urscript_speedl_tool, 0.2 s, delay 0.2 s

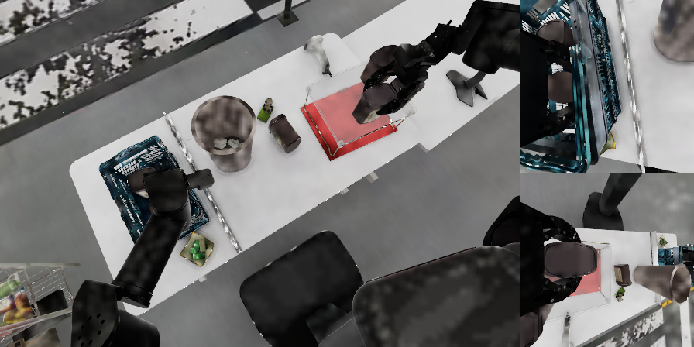R 344 747 462, -44 87 -21, -42 0 91, 66. L -296 882 159, -24 97 -10, 38 0 -93, 82. Camera 956, 0 95 30, 100 0 0

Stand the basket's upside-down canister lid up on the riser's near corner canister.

speedl(in_tool([-0.003, -0.003, 0.002, -0.02, -0.03, 0.00]), a=5) # right
rq_move(41) # right
speedl(in_tool([0.000, 0.000, 0.000, 0.00, 0.00, 0.00]), a=5) # left
rq_move(124) # left
